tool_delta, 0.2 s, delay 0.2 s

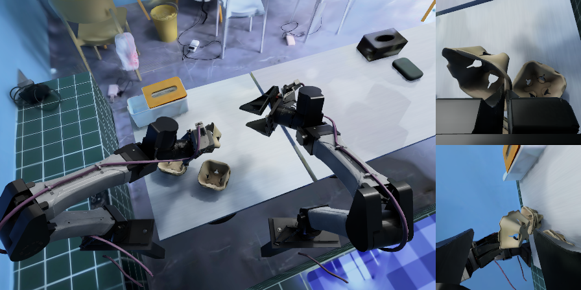R 101 622 457, -78 30 55, 33 94 -5, 86. L -33 687 366, 81 46 36, 29 23 -93, 1. Camera 858, 1 87 49, 100 -1 0

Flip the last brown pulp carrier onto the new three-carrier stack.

R500499497502499498501 L495523505501467524499
